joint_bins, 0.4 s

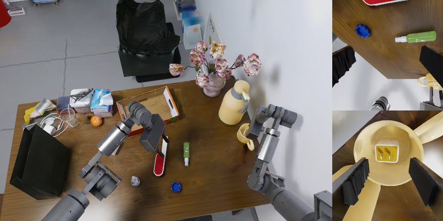R joints 134 -83 -54 -79 -25 108 93, 577 -475 100, 14 1 -99, -86 50 -12, 49. L joints 24 102 -54 -40 -54 100 -126, 477 5 192, -32 -39 -86, 91 -38 -17, 79. Camera 18 10 1381, 49 -2 -87, -8 -100 -2

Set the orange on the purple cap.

131 128 125 123 124 135 128 127 128 128 129 128 127 128 128 213
